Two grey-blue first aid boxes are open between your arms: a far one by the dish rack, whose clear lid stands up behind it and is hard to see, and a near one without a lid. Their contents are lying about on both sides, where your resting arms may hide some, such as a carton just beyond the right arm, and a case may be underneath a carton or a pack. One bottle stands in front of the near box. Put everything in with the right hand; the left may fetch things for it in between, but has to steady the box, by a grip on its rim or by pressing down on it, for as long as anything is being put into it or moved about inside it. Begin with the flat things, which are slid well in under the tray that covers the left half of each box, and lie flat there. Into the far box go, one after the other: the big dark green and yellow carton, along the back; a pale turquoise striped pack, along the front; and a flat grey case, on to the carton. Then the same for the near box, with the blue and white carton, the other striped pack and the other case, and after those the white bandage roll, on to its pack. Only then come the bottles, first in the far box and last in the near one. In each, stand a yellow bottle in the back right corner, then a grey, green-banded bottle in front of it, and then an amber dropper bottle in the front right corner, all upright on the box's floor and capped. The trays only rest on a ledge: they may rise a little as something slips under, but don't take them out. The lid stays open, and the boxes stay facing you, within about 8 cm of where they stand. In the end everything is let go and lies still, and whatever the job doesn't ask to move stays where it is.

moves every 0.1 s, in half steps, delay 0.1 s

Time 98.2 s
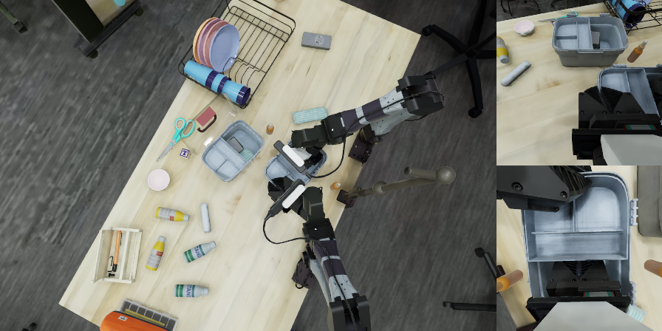C579 R537808308467588467432502573000 L512789294438551560570501571004

R470494508507510520500
R477492501504506517500
R477492498500504516500
R479490497499504514500
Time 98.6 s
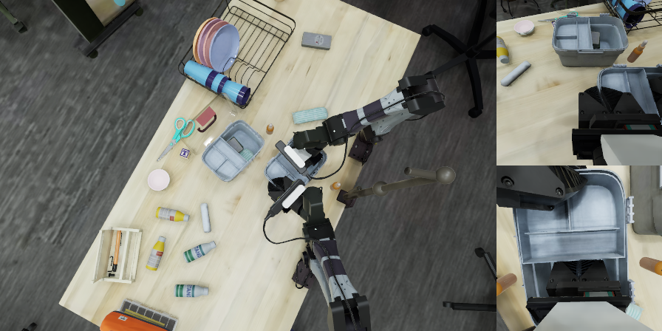C579 R536809309463588471434497575000 L512789294438551560570501571004

R504496505502504496500
R529500509504506480500
R538484517506508474500
R545466525507510471500
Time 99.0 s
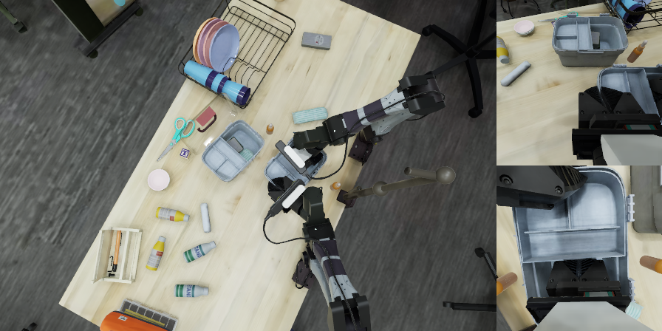C579 R537808310466590472434499575000 L512789294438551560570501571004

R543444526507512478500
R548432525508512482500
R551426525505512488500
R551424525502512493500
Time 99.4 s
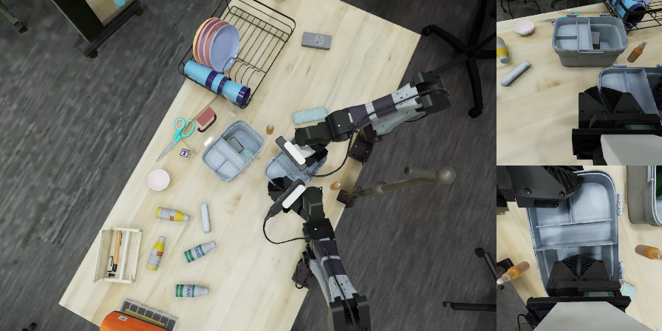C579 R541798312471592474437502577000 L512789294438551560570501571004

R542430525499512498500
R532432522497512503500
R518450518495510504500
R508464512497508505500
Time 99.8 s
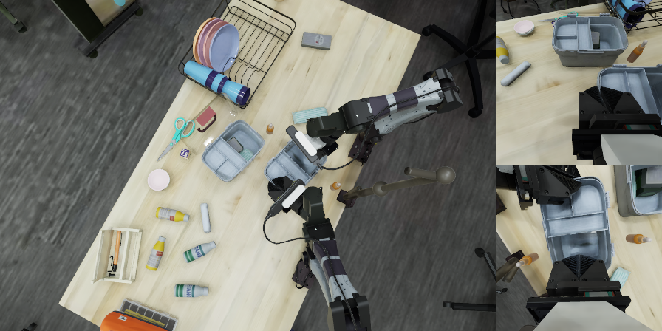C579 R545786314466590474440500580000 L512789294438551560570501571004

R505484506498506501500
R503492500
R500494500
R498494501
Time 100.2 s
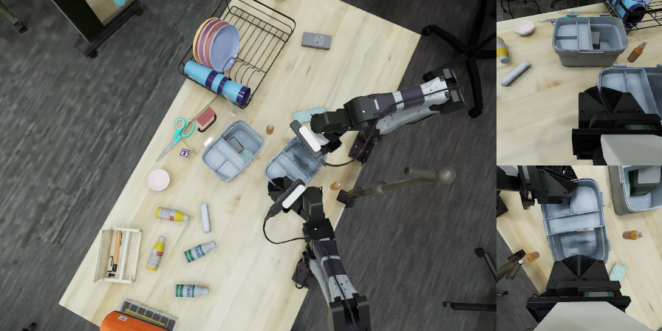C579 R546783316464590474442500581000 L512789294438551560570501571004

R496494501
R496492501
R497494500
hold
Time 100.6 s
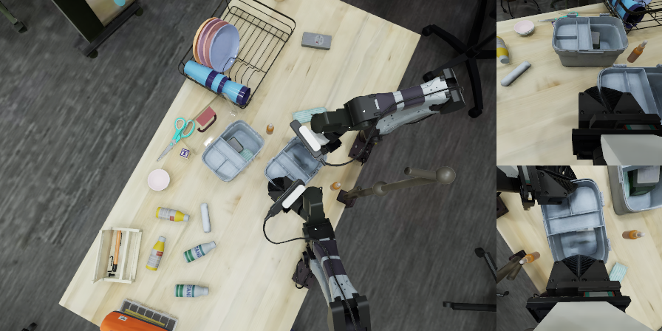C579 R546782316464590474442500582000 L512789294438551560570501571004

hold
hold
R516500513502496493540
R535500523504494486540
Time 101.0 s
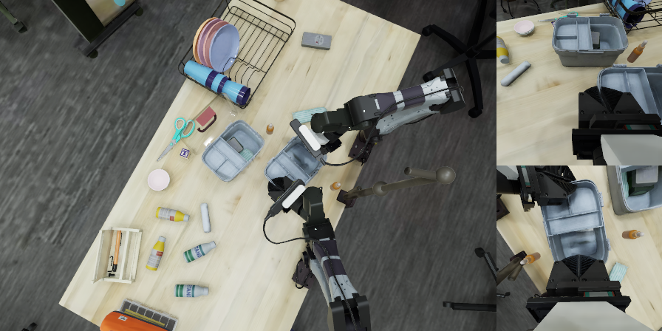C579 R546782316464590474443501582007 L512789294438551560570501571004

R544496542500490487540
R550494552494484490540
R550500568487486498536
R550506571485484505517
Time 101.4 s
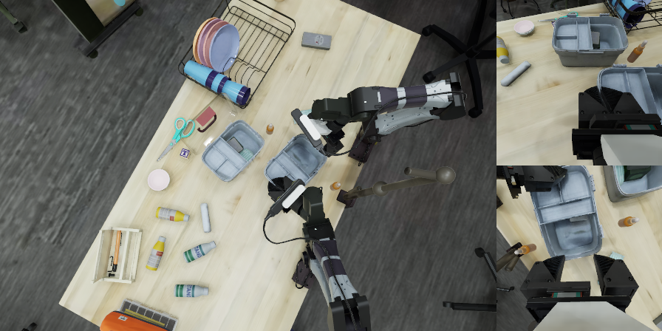C579 R551781327468591476447504585080 L512789294438551560570501571004

R549518569485486513500
R552534561483486517500
R554544557485488523500
R548542556488490529500
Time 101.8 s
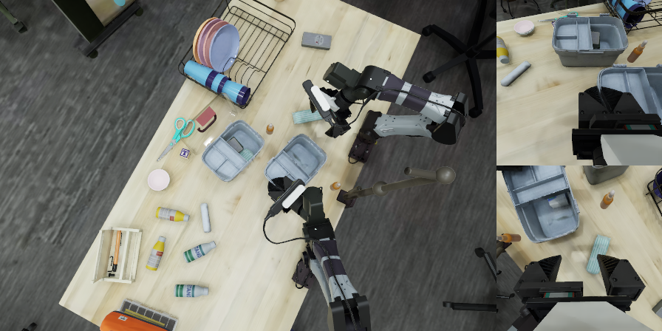C579 R556783344460588475454504589083 L512789294438551560570501571004

R540538556492494533500
R536538554493496535500
R532534544495500534500
R527528538495502531500
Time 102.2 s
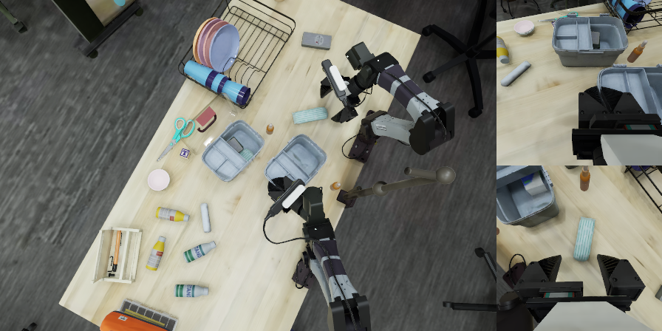C579 R566790361447582479465501594083 L512789294438551560570501571004

R516520518494502524500
R508514503492502518500
R498508486490500513500
R493504477489498512500
